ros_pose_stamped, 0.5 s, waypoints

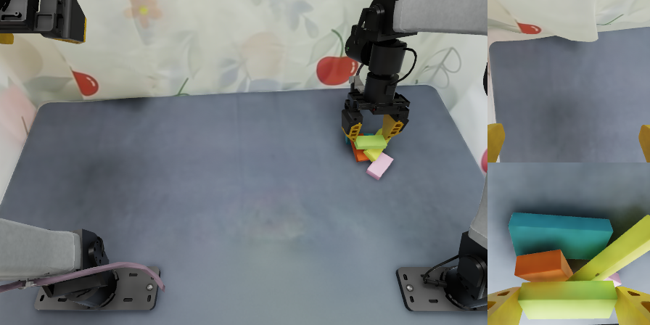R 305 -212 47, -36 -5 -93, 2 -100 4, 61. L 279 350 301, 48 -2 -88, -2 -100 1, 94. Camera -100 59 542, 56 0 -83, 0 -100 0
right_pose: {position: {x: 0.3054, y: -0.2120, z: 0.0465}, orientation: {x: 0.983, y: 0.008, z: -0.181, w: 0.022}}
right_gripper: {position: 0.0607}
left_pose: {position: {x: 0.2790, y: 0.3504, z: 0.3014}, orientation: {x: 0.969, y: -0.009, z: 0.248, w: 0.007}}
left_gripper: {position: 0.0940}

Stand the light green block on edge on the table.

right_pose: {position: {x: 0.3083, y: -0.1688, z: 0.0756}, orientation: {x: 0.999, y: 0.041, z: 0.018, w: -0.014}}
right_gripper: {position: 0.0502}
left_pose: {position: {x: 0.2791, y: 0.3505, z: 0.3015}, orientation: {x: 0.969, y: -0.009, z: 0.248, w: 0.007}}
